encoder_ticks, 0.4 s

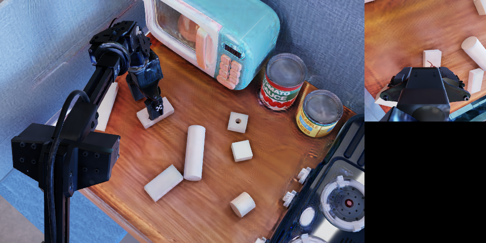R joints 29 43 -15 -11 74 51, 360 167 25, -10 -27 -96, -30 -91 29, 46. Camera 101 -113 778, 32 25 -91, 62 -79 0
2376,2535,1873,1928,2893,2623,46

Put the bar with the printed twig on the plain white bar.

2303,2412,2033,2038,2728,2524,50
